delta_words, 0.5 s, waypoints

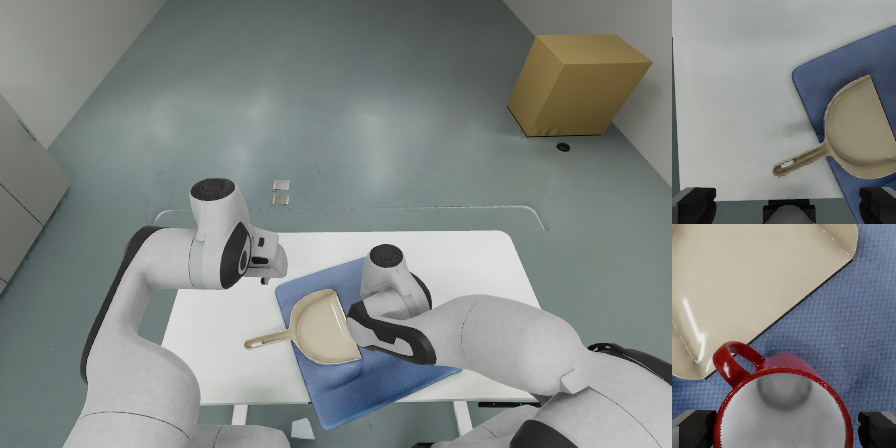R 105 880 412, 0 100 1, 33 0 94, 78. L -204 676 399, -3 100 0, 100 3 -2, 78. Camera 989, 0 77 64, 100 0 0

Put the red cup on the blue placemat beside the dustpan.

R up 92 near 1 tipaway 0 open 1
